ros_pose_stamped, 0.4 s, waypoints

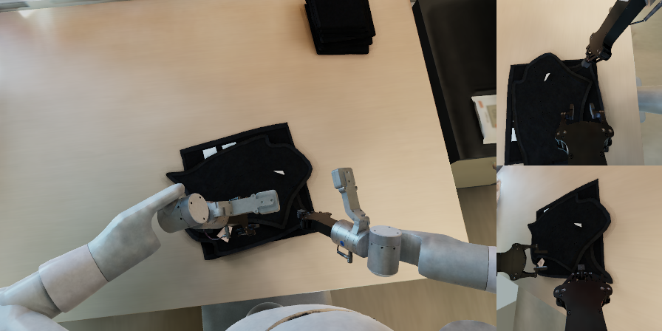R 292 -91 60, 44 47 -77, 14 -88 -46, 0. L 297 36 73, 5 -53 -85, -99 -11 1, 41. Camera 170 56 1032, 26 -3 -97, -10 -100 0
right_pose: {position: {x: 0.2924, y: -0.0905, z: 0.0598}, orientation: {x: -0.940, y: -0.010, z: -0.237, w: 0.247}}
right_gripper: {position: 0.0000}
left_pose: {position: {x: 0.2974, y: 0.0362, z: 0.0729}, orientation: {x: 0.717, y: -0.640, z: 0.203, w: 0.189}}
left_gripper: {position: 0.0410}

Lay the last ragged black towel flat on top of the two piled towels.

right_pose: {position: {x: 0.2905, y: -0.0903, z: 0.0583}, orientation: {x: -0.940, y: -0.009, z: -0.234, w: 0.247}}
left_pose: {position: {x: 0.2934, y: 0.0247, z: 0.0686}, orientation: {x: 0.700, y: -0.660, z: 0.197, w: 0.189}}
left_gripper: {position: 0.0406}
